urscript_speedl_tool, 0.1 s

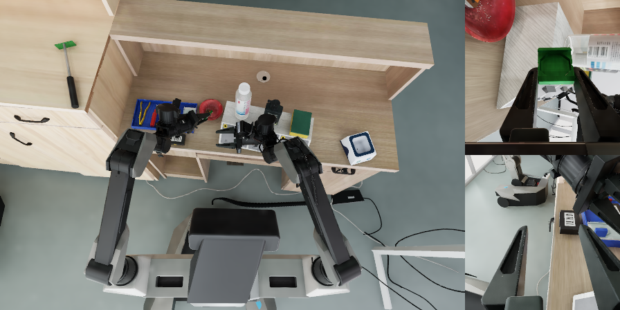R -36 881 372, -100 3 -3, -3 0 100, 45. L -88 909 472, 77 37 52, 40 -91 5, 30. Camera 1018, 1 94 33, 100 -1 0

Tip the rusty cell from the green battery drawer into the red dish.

speedl(in_tool([0.000, 0.000, 0.000, 0.00, 0.00, 0.00]), a=5) # right
rq_move(145) # right
speedl(in_tool([-0.030, 0.010, -0.033, -0.21, -0.15, 0.69]), a=5) # left
rq_move(255) # left
